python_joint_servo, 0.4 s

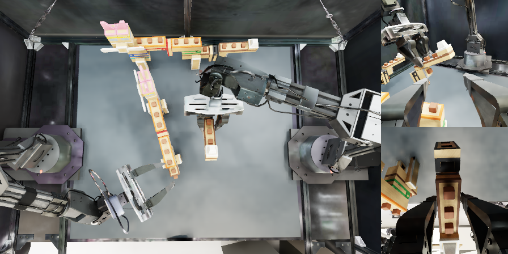R joints -22 15 -8 21 92 67, 74 -66 192, -42 1 -91, 1 -100 -2, 31. L joints -37 8 46 -65 -81 34, -56 53 226, 49 -86 14, -87 -49 0, 48. Camera 0 0 850, 11 -2 -99, 0 -100 2
right.servo_j([-0.384, 0.257, -0.135, 0.370, 1.598, 1.162])
right.gripper.move(0.031)
left.servo_j([-0.644, 0.135, 0.800, -1.135, -1.408, 0.600])
left.gripper.move(0.048)

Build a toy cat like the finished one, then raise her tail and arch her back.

right.servo_j([-0.285, 0.269, -0.139, 0.319, 1.571, 1.232])
right.gripper.move(0.000)
left.servo_j([-0.678, 0.125, 0.910, -1.103, -1.396, 0.519])
left.gripper.move(0.049)
